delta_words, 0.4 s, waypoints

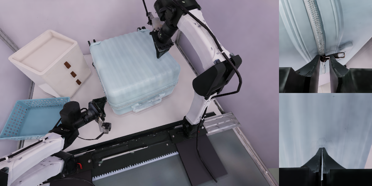R 96 443 507, -24 91 35, 88 5 47, 0. L -179 592 327, 69 32 65, -30 94 -15, 12. Camera 720, 0 85 53, 100 0 0

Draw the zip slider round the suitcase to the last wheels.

R right 9 up 3 away 2 tipaway 1 cw 2 tipright 1 L right 59 up 13 near 20 tipaway 2 cw 8 tipright 4 close 12
